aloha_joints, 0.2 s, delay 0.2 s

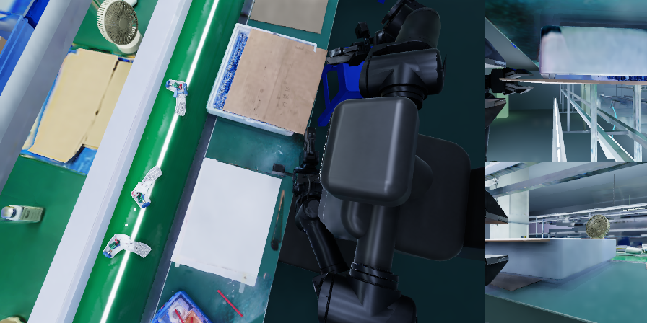R joints 34 -62 44 -41 -132 24 104, 73 -555 64, 92 39 0, -1 1 -100, 34. L joints 19 11 -53 -92 72 22 -20, 90 -232 66, 18 -98 0, 0 0 100, 33. Camera 240 143 1005, 6 -22 -97, -96 -26 0
[0.330, 0.184, -0.926, -1.599, 1.255, 0.386, -0.351, 0.31, 0.590, -1.081, 0.766, -0.711, -2.312, 0.419, 1.808, 0.32]

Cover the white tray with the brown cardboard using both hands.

[0.347, 0.193, -0.937, -1.603, 1.243, 0.374, -0.361, 0.00, 0.645, -1.016, 0.557, -0.655, -2.156, 0.481, 1.810, 0.00]
